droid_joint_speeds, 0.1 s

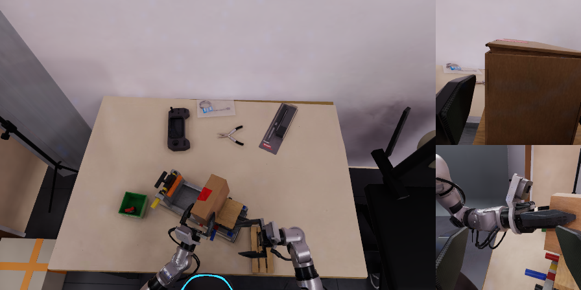R joints -29 -55 5 -4 64 15 80, 227 -80 220, -12 99 10, 99 13 -5, 78. L joints -17 28 -30 -30 -32 0 25, 317 46 188, 91 -33 23, -38 -90 21, 78. Camera 67 -24 1099, 48 3 -88, 5 -100 -1

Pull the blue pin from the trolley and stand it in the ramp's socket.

[0.00, 0.00, 0.00, 0.00, 0.00, 0.00, 0.00, 0.05, 0.47, 0.14, -0.06, -0.21, 0.18, -0.31, -0.07, 0.04]
